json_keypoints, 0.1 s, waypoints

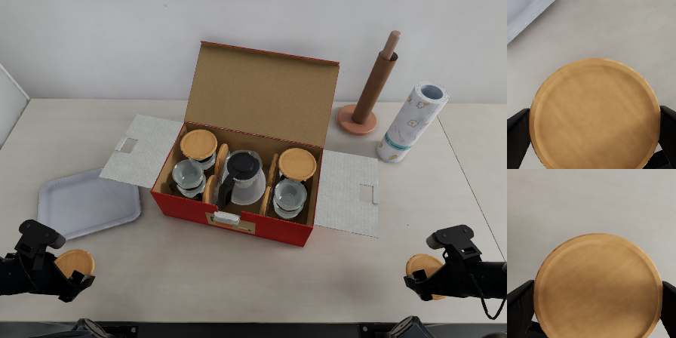R 137 -389 84, 26 10 -96, 23 -97 -4, 93. L 149 384 83, 29 -14 -95, -40 -92 1, 94. Camera 0 -1 718, 54 -1 -84, -1 -100 1
{"right": {"points": [105.2, -400.9, 199.2, 123.8, -334.1, 86.0, 149.4, -444.6, 81.9]}, "left": {"points": [114.6, 400.7, 196.9, 126.8, 332.2, 83.8, 171.7, 436.6, 82.6]}}

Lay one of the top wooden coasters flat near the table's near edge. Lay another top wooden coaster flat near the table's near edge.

{"right": {"points": [93.2, -420.0, 138.9, 117.1, -358.3, 25.2, 138.9, -464.0, 23.6]}, "left": {"points": [102.1, 413.1, 142.0, 120.3, 349.2, 28.5, 157.5, 450.3, 28.7]}}
